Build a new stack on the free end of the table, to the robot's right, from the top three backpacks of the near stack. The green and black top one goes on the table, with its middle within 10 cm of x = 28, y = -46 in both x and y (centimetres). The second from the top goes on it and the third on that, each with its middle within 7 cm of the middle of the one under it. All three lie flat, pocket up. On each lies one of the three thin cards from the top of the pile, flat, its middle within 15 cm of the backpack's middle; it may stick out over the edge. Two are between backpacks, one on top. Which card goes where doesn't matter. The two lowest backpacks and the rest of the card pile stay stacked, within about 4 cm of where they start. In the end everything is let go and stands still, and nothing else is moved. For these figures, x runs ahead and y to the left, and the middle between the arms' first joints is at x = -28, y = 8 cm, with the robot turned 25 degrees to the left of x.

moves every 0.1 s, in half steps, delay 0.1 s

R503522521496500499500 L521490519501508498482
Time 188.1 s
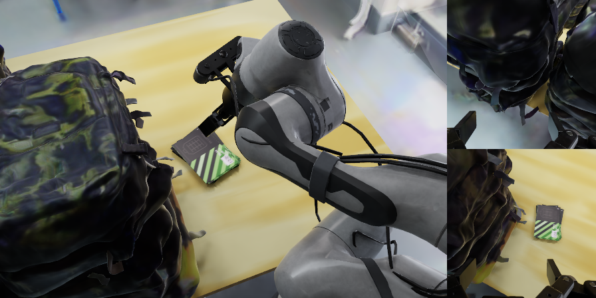C554 R497683402467589532570500572088e592634286 L389680291465587535569498573087e510636199

R504544541492502497500 L541478539505516496482
R508562560488502497500 L563468558506524494485
R507554555491500496500 L557468552506520494494
R510558564490500493500 L563462553507522493483
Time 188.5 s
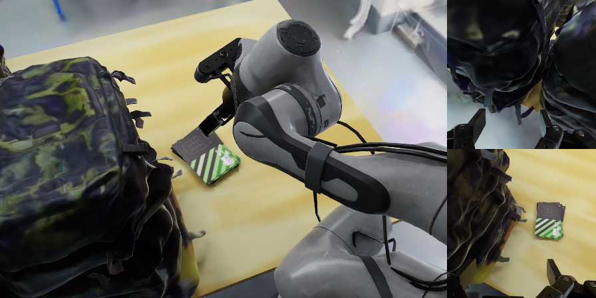C554 R498689406467590528571504570088e590630290 L394678296469587538574497568071e508636197

R512558570491500492500 L568458557507524493482
R513560578489500491500 L575454564508526491484
R513544568493498493500 L562462551507522493493
R512546573491498492500 L564462552507522493483
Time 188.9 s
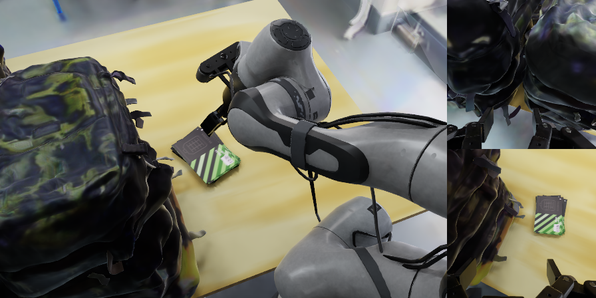C554 R499699413469592523572506569088e584622299 L402674304476587544580492559052e504636193

R510548576490498493500 L567460554507524493483
R509556580488498492500 L576456562508526491485
R504542567492498495500 L562462551505522492494
R503546569492498495500 L563462553505522492482
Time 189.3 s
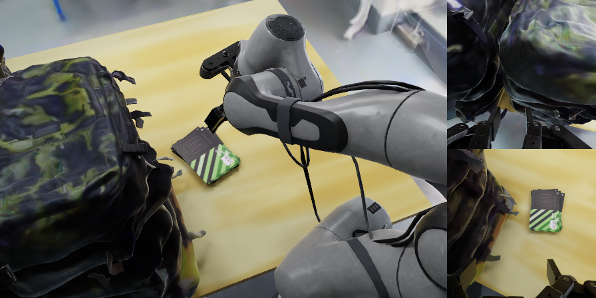C554 R501707422473594518573508568088e577615309 L410670311483585549586488551035e500636190

R500550572489498495500 L564462556505524492482
R502558578488498497500 L571458566505528492485
R498544565489498498500 L559466553503522492494
R497548570489498498500 L559464556504524491483
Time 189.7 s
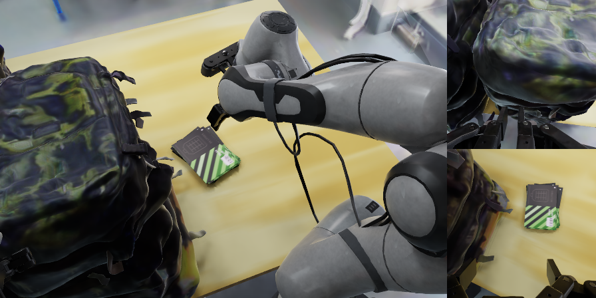C554 R502715429475596513573510567088e570610321 L418666318490584553590485541018e495635188

R497552574488498497500 L564462559504524491482
R499558581488500497500 L571458566505528489484
R500546569491500496500 L559466553503522492493
R499552574491500496500 L541474536502516494500
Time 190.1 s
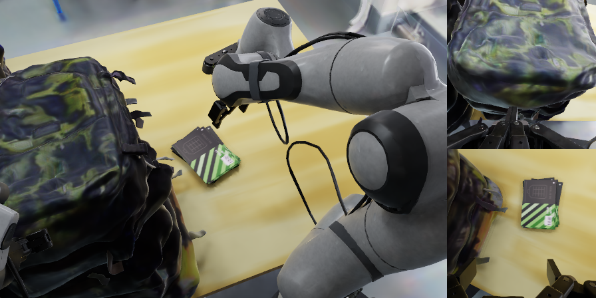C554 R503723437477597507574513566088e561608333 L426662326498583556593481531000e490632188

R498554575488498497500 L523482520501508496500
R498562583488500497500 L514486512501506496500
R500548569491498496500 L512488508
R501554568487498494500 L513488506
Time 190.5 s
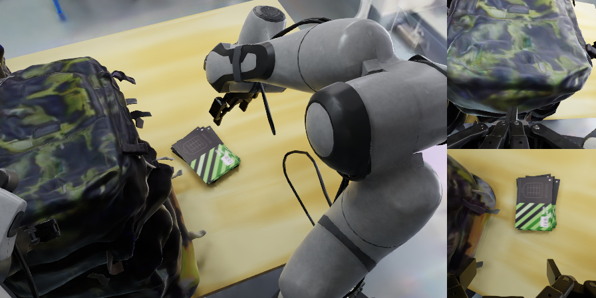C554 R504732445479598503575515564088e550608345 L428661327500583556594481528000e487630188

R497556567483498493500 L513488506
R498562573479498496500 L509490504
R497550563483498496500 L507494504
R498556565484498495500 L505498503
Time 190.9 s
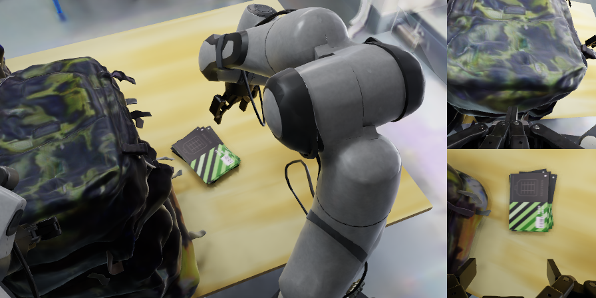C554 R504740453481598496576517562088e537612356 L429659328502583556594479527000e487630189

R495562566486498496500
R493568569483500496500
R493554558487498498500
R489560557491498499500
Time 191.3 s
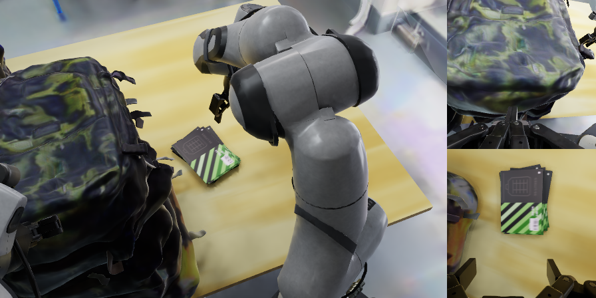C554 R504749460485598490578518560088e527619366 L429660328503583556594479526000e487630189

R482566557
R478572560499498502500
R480556549
R475562548502498501492
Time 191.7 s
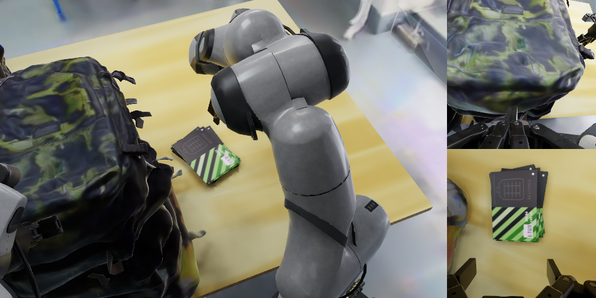C554 R503760466487599488578517560088e520627375 L429660328503583556594479526000e487630189

R469568551502498501492
R462578554504498501493
R469562547
R467568543
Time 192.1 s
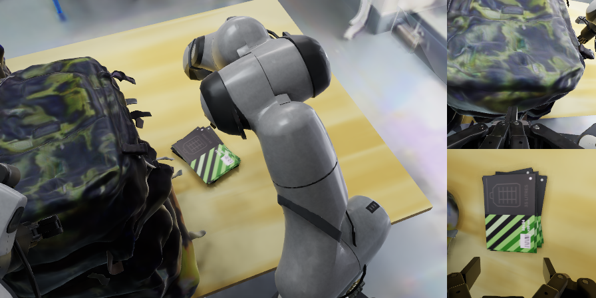C554 R499769470489599489578516560080e516633380 L429660328503583556594479526000e487630189

R462572540504498501500
R456580538507500500500
R462564532507500500500
R459570526508502498500
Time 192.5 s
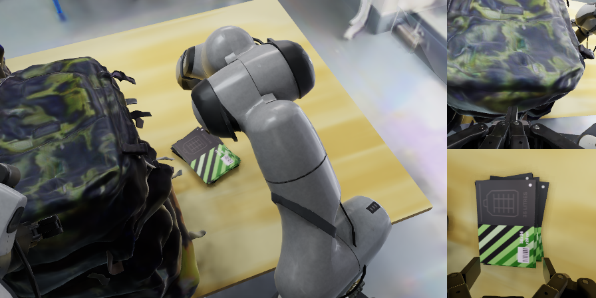C554 R495779472491599490577513562080e512641384 L429660328503583556594479526000e487630189

R457572522509502494500
R454574520510504492500
R459562516510504492500
R462558511510504492500
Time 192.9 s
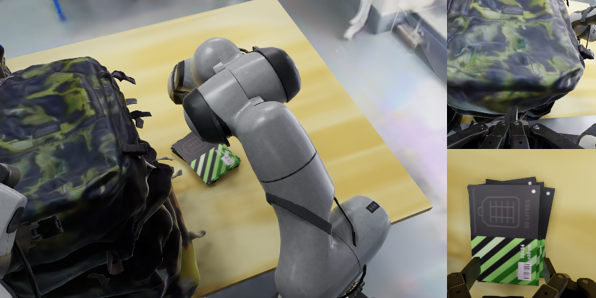C554 R490789473495600494577508563080e507647386 L429659328503583556594479526000e487630189

R470548506510504492500
R473540504510504492500
R478534505510504492500
R482528505509502494500
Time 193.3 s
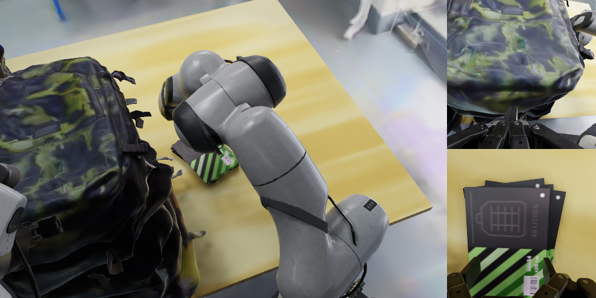C554 R485797471500600498578501563080e502652385 L429659328503583556594479526000e487630189

R486522507509502494500
R490518508506502494500
R493516507506502494500
R495516508506502494500
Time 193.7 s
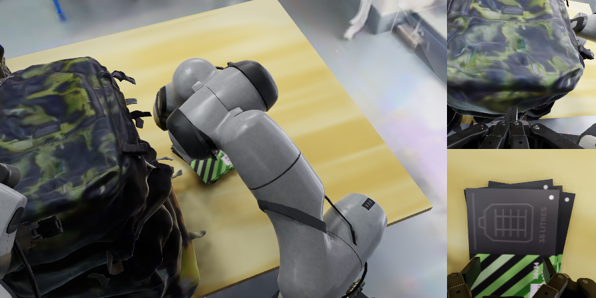C554 R483800470501600500578499563080e499654385 L429659328503583556594479526000e487630189

R495516508507502493500
R498512511506502494500
R500506512505502496500
R503502514
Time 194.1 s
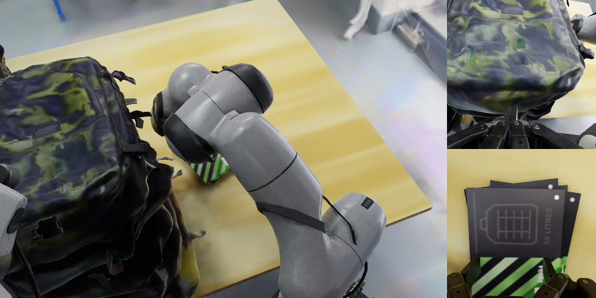C554 R482802469503600502578497563080e498656384 L429660328503583556594479526000e487630189

R505498515
R505498515
R503498514
R502500511
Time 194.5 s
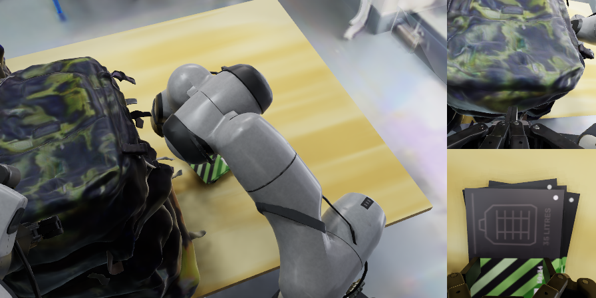C554 R483801470503600502578496562080e498656384 L429660328503583556594479526000e487630189

R500502507
R499502504
hold
hold
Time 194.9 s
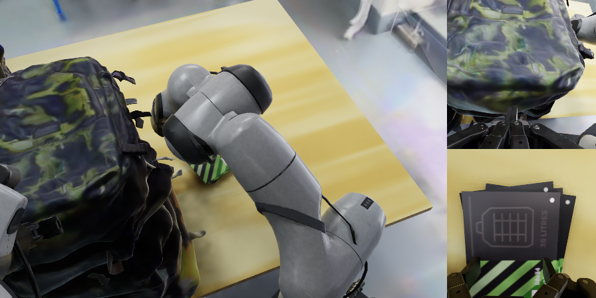C554 R483802471504600503578495562080e497656384 L429660328503583556594479526000e487630189

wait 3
R504502498e503500502
R509510494498500496500e514498512
R514518490e531496525
R515524488495502497500e552494541
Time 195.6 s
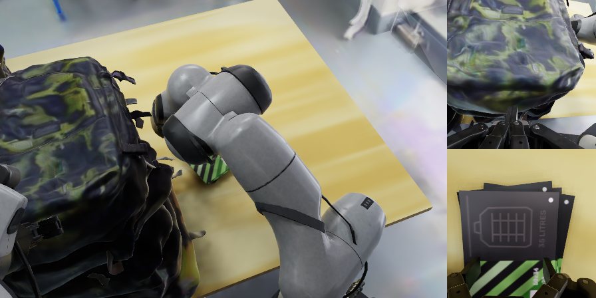C554 R484802471507600503578493562080e499657386 L429660328503583556594479527000e487630189

R509524489e570490551
R503514492497500505500e579486552
R491500499499500509500e580480546
R481486500501500510500e572476536
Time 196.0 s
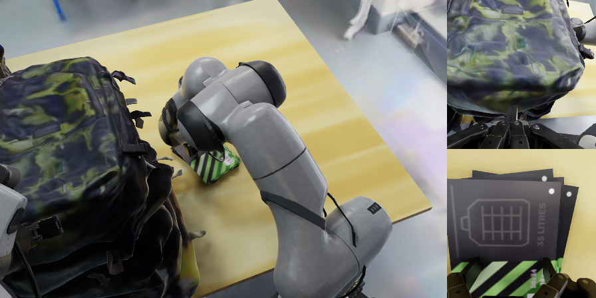C554 R486808470509600502577492563080e506657392 L429660328503583556594479527000e487630189

R478478500501500510500e557476523
R482480495500500507500e536480511
R487482491498500506500
R489484488
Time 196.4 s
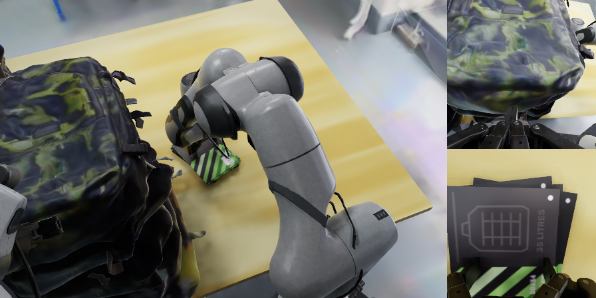C554 R485807472506600504578493563080e513657396 L429660328503583556594479527000e487630189

R489484488
R493484488
R497484491
R502488489
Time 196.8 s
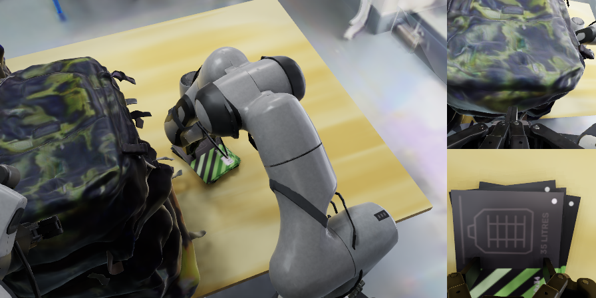C554 R483806472504600504578494563080e513656396 L429660328503583556594479527000e487630189

R506492487
R506498487
R505500489
R502500494
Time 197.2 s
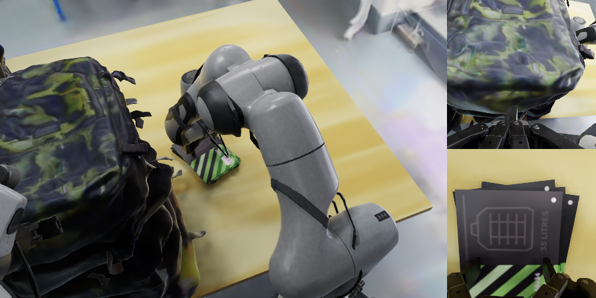C554 R483805471504600503578495562080e514655396 L429660328503583556594479527000e487630189

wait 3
R499508502
R499516502
R499520502
R499524502
R501530503
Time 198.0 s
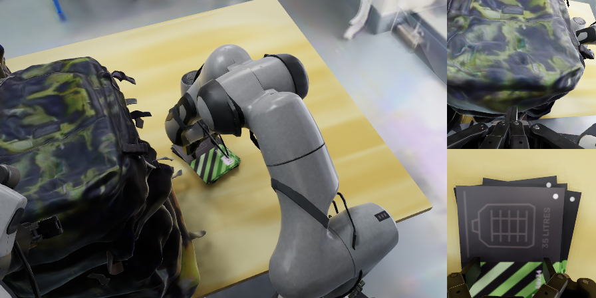C554 R484805470504600503578495562080e514654395 L429660328503583556594479527000e487630189

R499528504
R498532506
R496532509
R495528511
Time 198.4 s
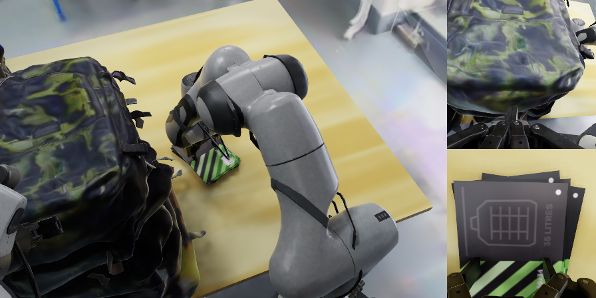C554 R484807469505600502578495562080e514655396 L429660328503583556594479527000e487630189

R494526513
R492522516
R492520516
R491520518
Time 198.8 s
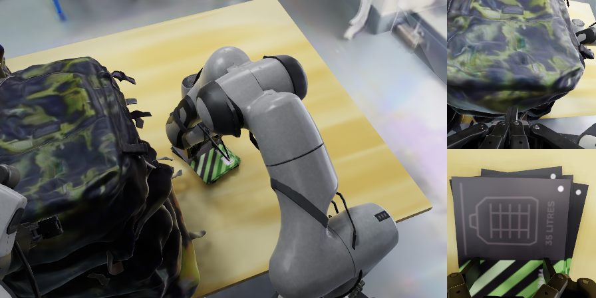C554 R484808468505600501578495563080e514656396 L429660328503583556594479527000e487630189

R492520519
R492518519
R493516514
R495514511
R497514508
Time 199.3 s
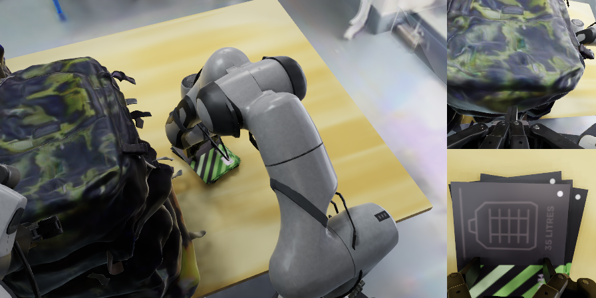C554 R484808470504600502578495563080e514657396 L429660328503583556594479527000e487630189

R498514506
R498514506
R498490503
R500464500
R479462488502502501500
R464462479
R455464470500504500500
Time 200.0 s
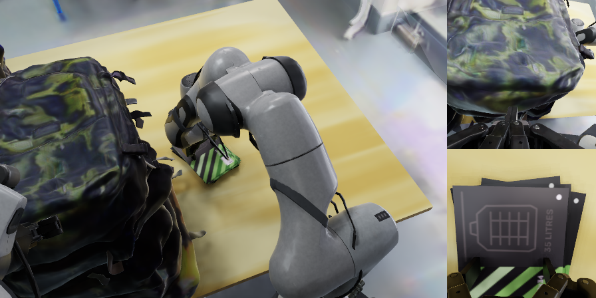C554 R482807470504600503578495563080e513656396 L429660328503583556594479527000e487630189

R456476464
R468486465
R479490470
R490492475
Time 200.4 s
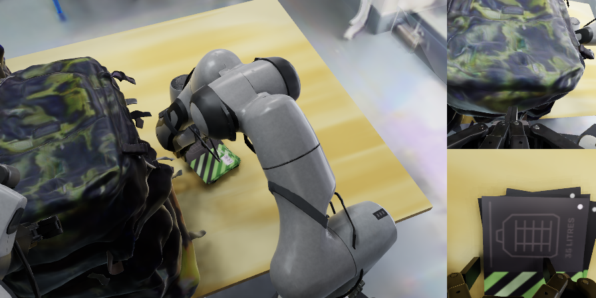C554 R474806467503600504578495563080e510656394 L429660328503583556594479527000e487630189

R500498478
R505504482
R508510484
R507510486
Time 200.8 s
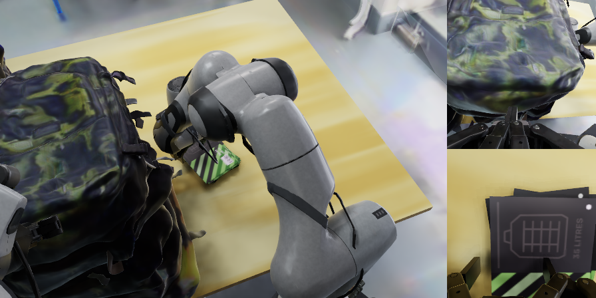C554 R474807466504600503578495563080e510656394 L429660328503583556594479527000e487630189

R508504491
R508498496500506500500
R506494499
R506492499
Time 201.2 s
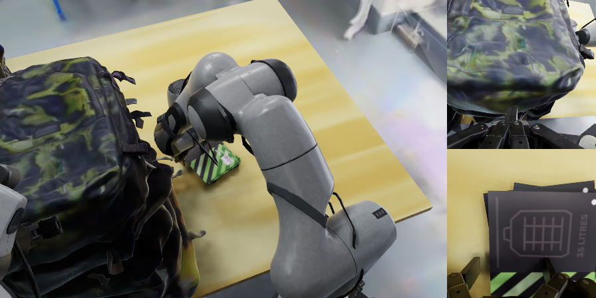C554 R474809465504600503578495562080e509657394 L429660328503583556594479527000e487630189

R506492499
R506492499
R506492499
R506492499
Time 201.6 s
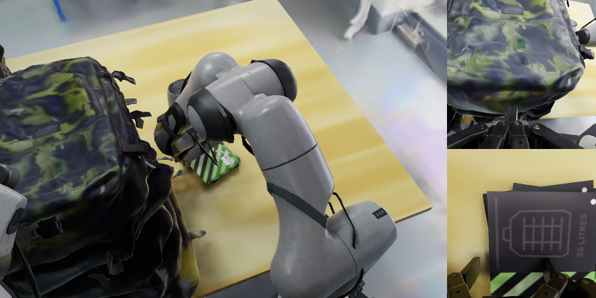C554 R474809465504600503579495561080e509657394 L429660328503583556594479527000e487630189

R504492498
R503492495
R502494494
R500494493
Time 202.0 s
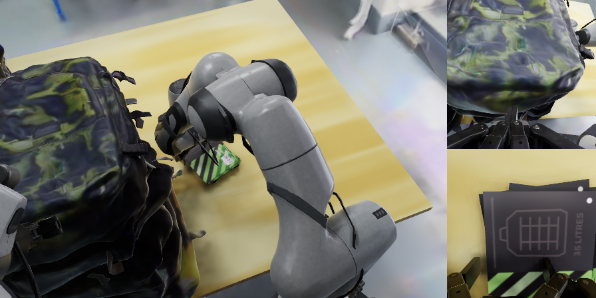C554 R475808466504600503580495560080e510657394 L429660328503583556594479527000e487630189

R500494493
R502494494
R502494494
R501496496
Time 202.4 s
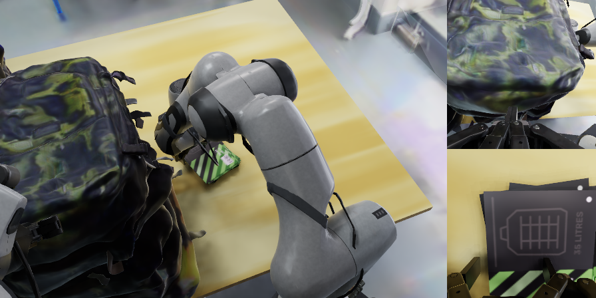C554 R475808465504600503580495560080e510656394 L429660328503583556594479527000e487630189

hold
hold
hold
hold
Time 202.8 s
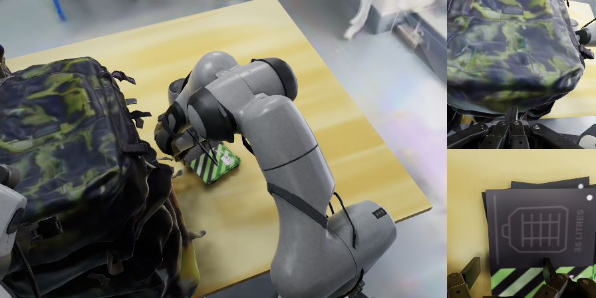C554 R475807465504600503580495560080e509656393 L429660328503583556594479527000e487630189

hold
R500502500500500500486
R500500500500500500486
R498500499500500500488
hold
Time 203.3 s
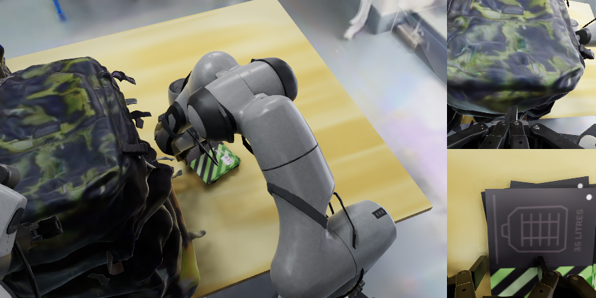C554 R475807465504600503580495560066e509656393 L429660328503583556594479527000e487630189

hold
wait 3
R518500509500504500500e508500505
R548500525500510500500e522500514
R561500531500512500500e530500517
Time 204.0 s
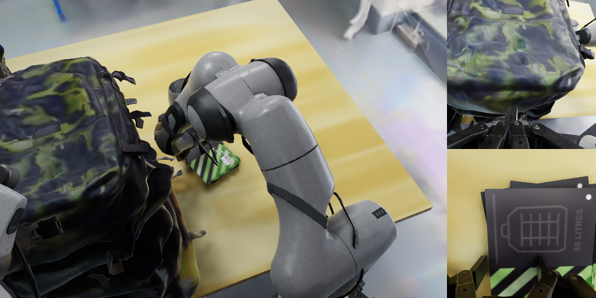C554 R476807465504600503580495559066e510656394 L429660328503583556594479527000e487630189

R550500526499510502500e528500516
R531500515499506502500
R508500505
R496500499
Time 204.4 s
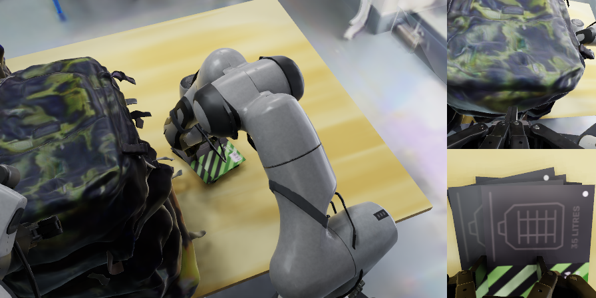C554 R484807469505600503583494555066e512656395 L429660328503583556594479527000e487630189

R492500497
R492500497
R494500498
R496500499
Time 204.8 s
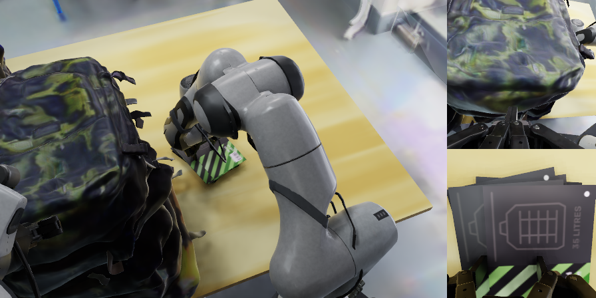C554 R483807469505600503583495555066e512656395 L429660328503583556594479527000e487630189

hold
hold
hold
hold
R501480503
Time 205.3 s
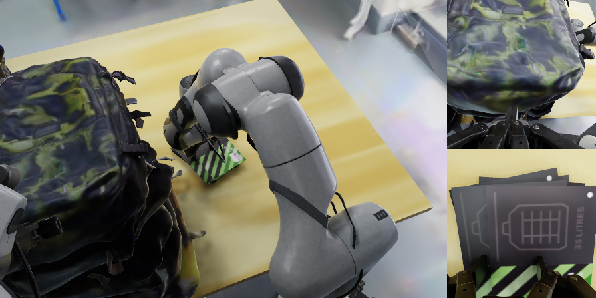C554 R483807469504600503583495556066e513655395 L429660328503583556594479527000e487630189

R501460503
R515458510491502513492
R532462514482502527492
R552472515475500538493
